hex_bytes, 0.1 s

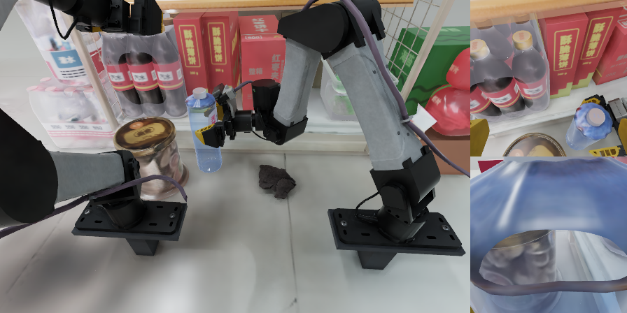R -98 366 551, -99 11 13, 13 2 99, 93. L -203 111 517, 25 50 83, 96 0 -29, 94. Camera 410, -2 67 75, 100 4 0

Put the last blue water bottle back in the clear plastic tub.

80080080080080080001580080080080080080000A
